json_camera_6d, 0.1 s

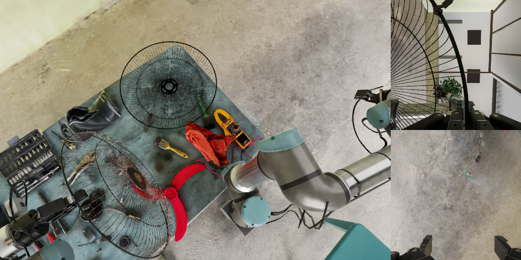R 707 -120 1059, 3 -8 100, -91 -41 0, 88. L -302 173 673, 83 -53 17, 1 -29 -96, 9. Camera 1289, 0 -28 -96
{"right": {"position": [0.707, -0.120, 1.059], "rotation": [-0.413, 0.907, 0.082, -0.910, -0.415, -0.002], "gripper": 0.088}, "left": {"position": [-0.302, 0.173, 0.673], "rotation": [-0.559, -0.796, 0.231, 0.014, -0.288, -0.957], "gripper": 0.009}}

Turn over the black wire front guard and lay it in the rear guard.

{"right": {"position": [0.707, -0.120, 1.059], "rotation": [-0.413, 0.907, 0.082, -0.910, -0.415, -0.002], "gripper": 0.088}, "left": {"position": [-0.299, 0.155, 0.655], "rotation": [-0.498, -0.832, 0.244, 0.257, -0.410, -0.875], "gripper": 0.000}}
